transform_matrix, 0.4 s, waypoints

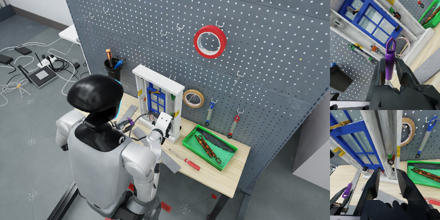R 287 -61 212, 90 19 -39, 12 -97 -20, 36. L 251 115 123, 89 -43 12, -18 -58 -80, 21. Camera -223 -360 1014, 55 32 -77, 51 -86 0
right matrix: 0.418 0.120 0.901 0.287 -0.136 -0.972 0.193 -0.061 0.898 -0.203 -0.390 0.212; gripper: 0.036
left matrix: -0.413 -0.177 0.893 0.251 -0.693 -0.576 -0.434 0.115 0.591 -0.798 0.116 0.123; gripper: 0.021

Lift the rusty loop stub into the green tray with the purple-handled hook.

right matrix: 0.635 0.216 0.741 0.270 -0.152 -0.906 0.394 -0.044 0.757 -0.363 -0.543 0.179; gripper: 0.039
left matrix: -0.639 -0.010 0.769 0.206 -0.683 -0.453 -0.573 0.067 0.354 -0.891 0.283 0.136; gripper: 0.000
